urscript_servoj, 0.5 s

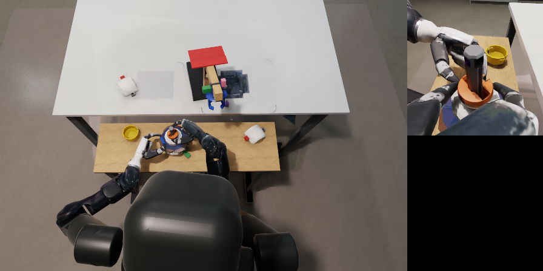R joints -25 16 3 9 -49 14 44, 433 106 43, -14 86 -49, 99 16 1, 46, tips -1 82 170, 6 146 175, -6 102 117, -26 105 118, -44 107 116. L joints -13 39 -49 -8 -28 12 38, 417 154 1, 50 -82 -26, 85 52 -1, 43, tips -6 74 182, -5 138 187, 9 98 122, 27 101 123, 45 104 119. Camera 12 -37 1085, 37 1 -93, 4 -100 0
servoj([-0.4358, 0.2793, 0.0546, 0.1563, -0.8570, 0.2412, 0.7726]) # right
rq_move(130) # right
set_thumb([-0.001, 0.082, 0.170]) # right
set_index([0.006, 0.146, 0.175]) # right
set_middle([-0.006, 0.102, 0.117]) # right
set_ring([-0.026, 0.105, 0.118]) # right
set_little([-0.044, 0.107, 0.116]) # right
servoj([-0.2292, 0.6826, -0.8576, -0.1424, -0.4836, 0.2020, 0.6689]) # left
rq_move(137) # left
set_thumb([-0.006, 0.074, 0.182]) # left
set_index([-0.005, 0.138, 0.187]) # left
set_middle([0.009, 0.098, 0.122]) # left
set_ring([0.027, 0.101, 0.123]) # left
set_little([0.045, 0.104, 0.119]) # left

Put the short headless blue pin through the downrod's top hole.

rq_move(153) # right
servoj([-0.2424, 0.6900, -0.8877, -0.1437, -0.4943, 0.1945, 0.6956]) # left
rq_move(118) # left
